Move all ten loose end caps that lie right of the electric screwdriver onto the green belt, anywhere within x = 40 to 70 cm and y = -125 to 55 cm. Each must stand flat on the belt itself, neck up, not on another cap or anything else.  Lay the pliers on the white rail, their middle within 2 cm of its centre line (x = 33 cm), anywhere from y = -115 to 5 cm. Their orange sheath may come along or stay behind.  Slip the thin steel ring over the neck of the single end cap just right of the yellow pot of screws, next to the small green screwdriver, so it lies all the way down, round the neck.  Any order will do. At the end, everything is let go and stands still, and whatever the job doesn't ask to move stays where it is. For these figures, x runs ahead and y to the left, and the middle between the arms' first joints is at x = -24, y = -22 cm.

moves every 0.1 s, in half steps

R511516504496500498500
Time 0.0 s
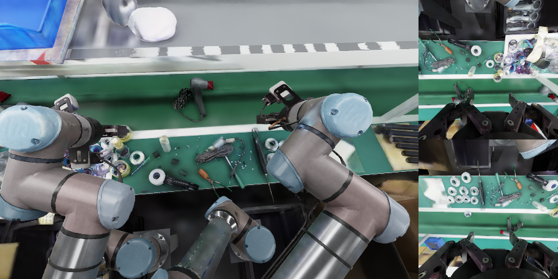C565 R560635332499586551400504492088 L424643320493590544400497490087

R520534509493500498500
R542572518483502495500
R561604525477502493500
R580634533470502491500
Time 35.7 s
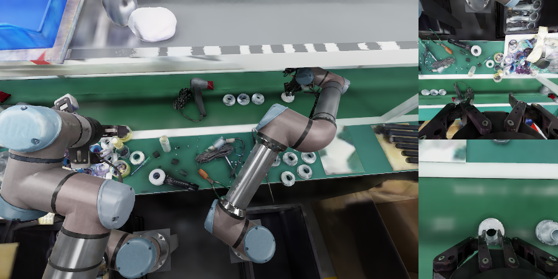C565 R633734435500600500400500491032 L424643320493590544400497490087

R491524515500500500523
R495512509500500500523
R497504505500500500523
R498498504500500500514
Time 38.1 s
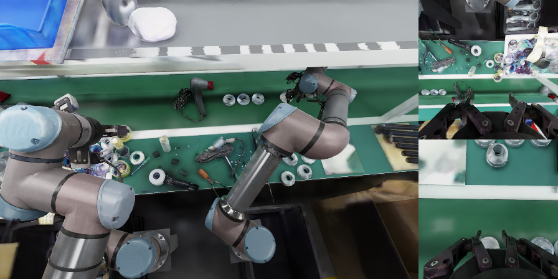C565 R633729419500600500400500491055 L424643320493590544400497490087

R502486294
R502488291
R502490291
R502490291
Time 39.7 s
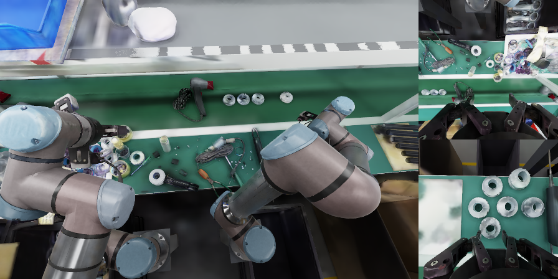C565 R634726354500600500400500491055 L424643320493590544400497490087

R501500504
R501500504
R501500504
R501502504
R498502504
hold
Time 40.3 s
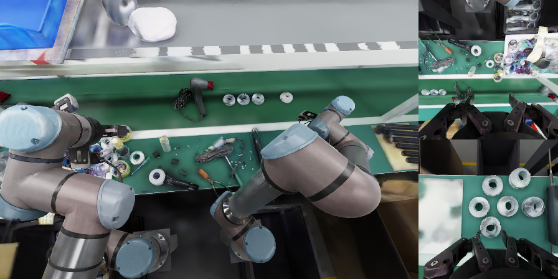C565 R634726355500600500400500491055 L424643320493590544400497490087

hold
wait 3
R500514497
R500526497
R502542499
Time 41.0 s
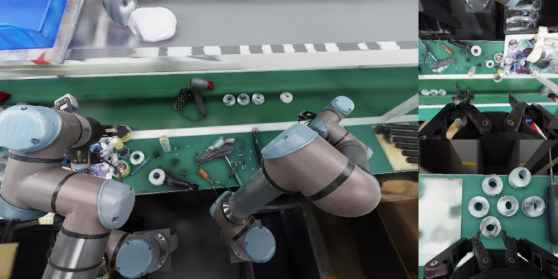C565 R634727355500600500400500491055 L424643320493590544400497490087

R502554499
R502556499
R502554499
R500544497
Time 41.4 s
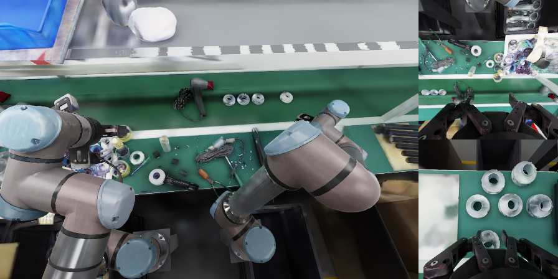C565 R634733355500600500400500491055 L424643320493590544400497490087

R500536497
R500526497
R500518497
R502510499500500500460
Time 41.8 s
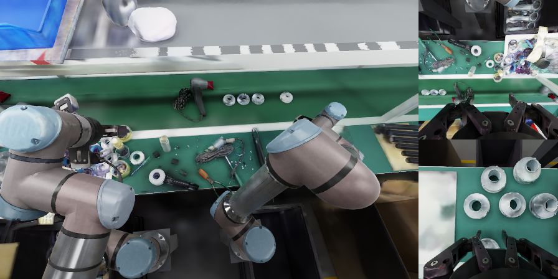C565 R634737355500600500400500491055 L424643320493590544400497490087

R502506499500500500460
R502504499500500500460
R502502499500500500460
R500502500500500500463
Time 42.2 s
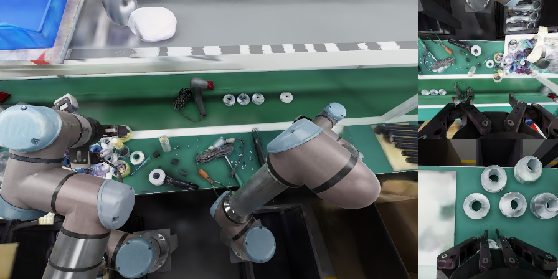C565 R634737355500600500400500491018 L424643320493590544400497490087

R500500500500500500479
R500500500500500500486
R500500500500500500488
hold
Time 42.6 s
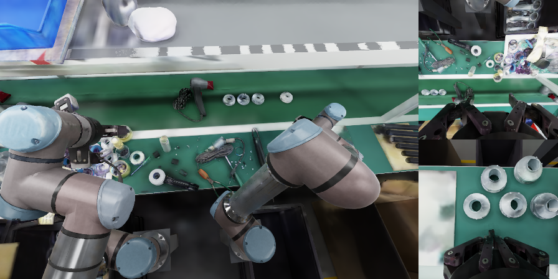C565 R634737355500600500400500491000 L424643320493590544400497490087

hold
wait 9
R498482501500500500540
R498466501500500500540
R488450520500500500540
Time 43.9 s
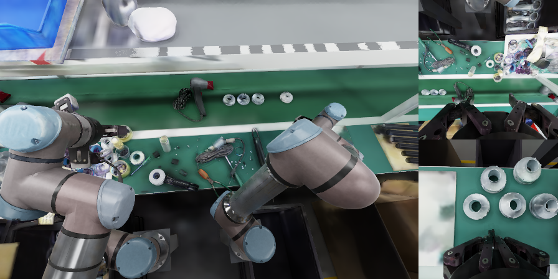C565 R634736355500600500400500491010 L424643320493590544400497490087

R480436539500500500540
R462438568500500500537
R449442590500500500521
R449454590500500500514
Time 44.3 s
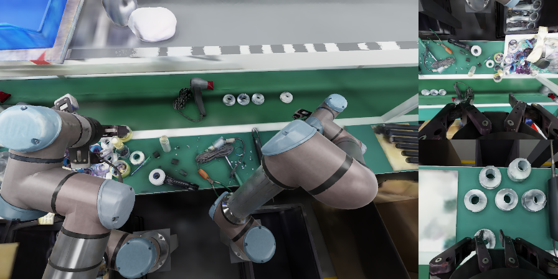C565 R630729362500600499400500491048 L424643320493590544400497490087

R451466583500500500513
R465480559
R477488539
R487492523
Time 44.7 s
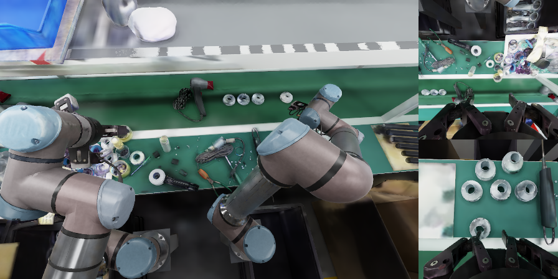C565 R626726369500600499400500491055 L424643320493590544400497490087

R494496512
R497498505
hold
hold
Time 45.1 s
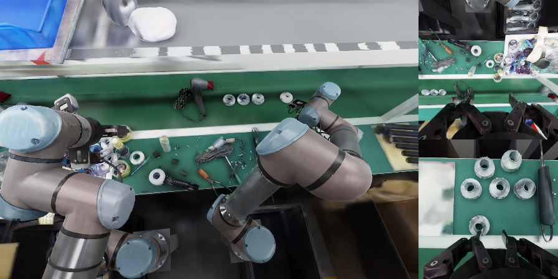C565 R625726371500600499400500491055 L424643320493590544400497490087

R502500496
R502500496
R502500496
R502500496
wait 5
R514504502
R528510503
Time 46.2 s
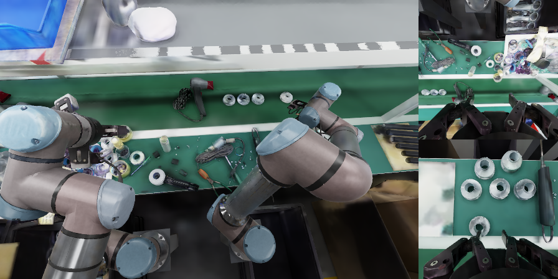C565 R625726370500600499400500491055 L424643320493590544400497490087

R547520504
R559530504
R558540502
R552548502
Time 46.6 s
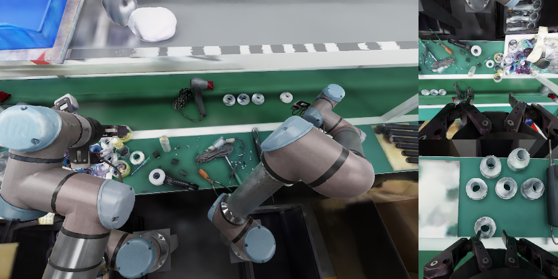C565 R631728371500600500400500491055 L424643320493590544400497490087

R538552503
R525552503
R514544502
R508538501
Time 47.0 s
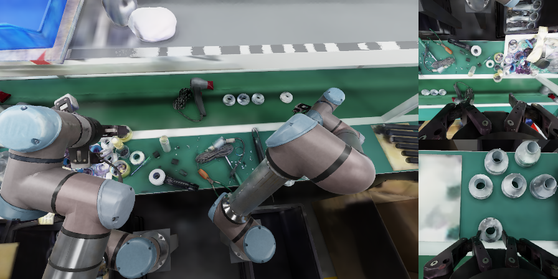C565 R635733371500600500400500491055 L424643320493590544400497490087

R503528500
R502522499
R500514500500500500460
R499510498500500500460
